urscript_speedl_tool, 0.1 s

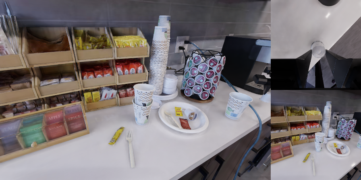R 715 330 602, 6 99 14, 93 -1 -37, 36. Camera 417, 1 47 88, 100 -2 0

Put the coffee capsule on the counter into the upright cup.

speedl(in_tool([-0.046, -0.120, -0.075, 0.04, 0.01, -0.23]), a=5)
rq_move(159)
